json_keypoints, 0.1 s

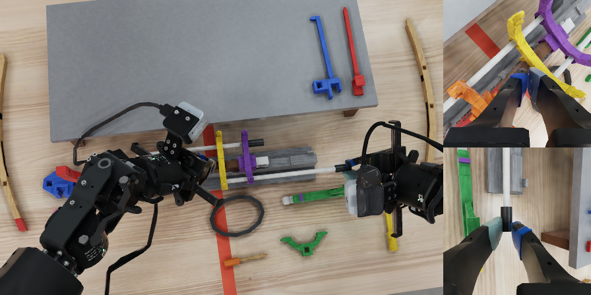R 278 -198 67, 44 50 -75, 86 -1 50, 11. L 307 10 69, 21 -60 -77, -65 -68 35, 0. Camera 130 14 824, 26 -3 -97, -12 -99 0
{"right": {"points": [225.6, -257.6, 156.8, 264.9, -197.6, 59.3, 291.5, -197.8, 74.7]}, "left": {"points": [281.5, 82.9, 161.2, 300.7, 3.7, 72.6, 313.7, 17.2, 65.5]}}

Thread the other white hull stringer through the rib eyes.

{"right": {"points": [226.1, -254.4, 156.6, 267.1, -196.0, 59.2, 290.6, -196.1, 72.8]}, "left": {"points": [281.5, 82.9, 161.1, 300.7, 3.7, 72.5, 313.7, 17.3, 65.5]}}
